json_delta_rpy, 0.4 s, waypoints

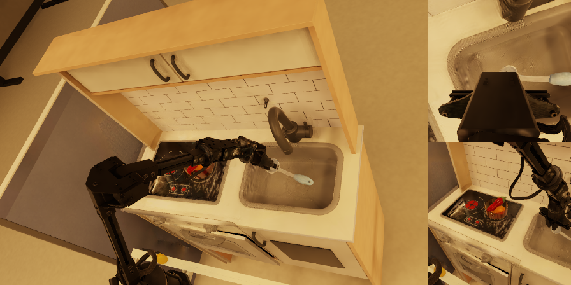R 351 -149 97, 28 -9 -96, -30 -95 1, 7. Camera 8 -497 813, 41 54 -74, 28 -84 -46

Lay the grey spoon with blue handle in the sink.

{"arm": {"position": {"x": -11.0, "y": -18.4, "z": -70.0}, "rotation": {"roll": 0.3, "pitch": 0.9, "yaw": -2.5}, "grip": 0.00}}
